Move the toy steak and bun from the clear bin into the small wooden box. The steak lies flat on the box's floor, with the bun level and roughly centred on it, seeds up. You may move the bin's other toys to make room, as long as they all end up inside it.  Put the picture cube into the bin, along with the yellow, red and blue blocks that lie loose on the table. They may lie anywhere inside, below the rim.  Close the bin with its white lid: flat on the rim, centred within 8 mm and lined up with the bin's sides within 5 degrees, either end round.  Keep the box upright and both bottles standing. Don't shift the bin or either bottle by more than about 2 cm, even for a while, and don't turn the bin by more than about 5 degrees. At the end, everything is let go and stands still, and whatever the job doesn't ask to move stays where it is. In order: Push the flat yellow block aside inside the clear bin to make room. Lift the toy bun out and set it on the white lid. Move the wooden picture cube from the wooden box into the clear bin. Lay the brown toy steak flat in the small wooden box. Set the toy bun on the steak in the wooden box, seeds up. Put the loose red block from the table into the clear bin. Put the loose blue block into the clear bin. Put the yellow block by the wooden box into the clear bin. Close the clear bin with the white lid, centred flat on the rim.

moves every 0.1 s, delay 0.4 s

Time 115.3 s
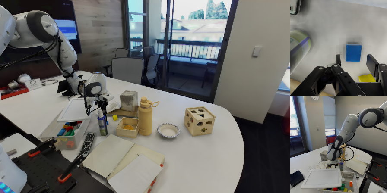C525 R427650464500600499471501596049e392500393

R498509504
R498506504
R499505505
R499504505
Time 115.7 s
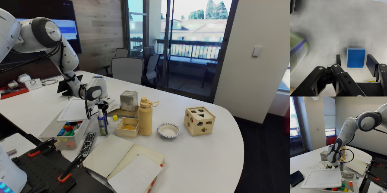C525 R427656464500600499471501596049e393505394

R499504505501501501460
R499504505501501501460
R499503501501500501462
R499503498500500500472
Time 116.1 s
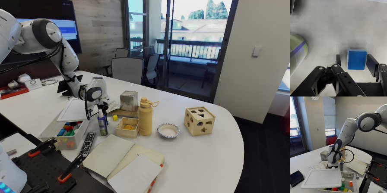C525 R427657463500600499471501596049e393505394

R499491497500500500479
R499479496500499500479
R498453496500499500479
R498428495
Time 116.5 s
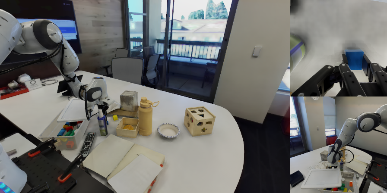C525 R427657464500600500472500596029e393505394

R488410488498491500490
R477401479496484501490
R455412471494472501490
R440426465494462501490
R431449459493455500490
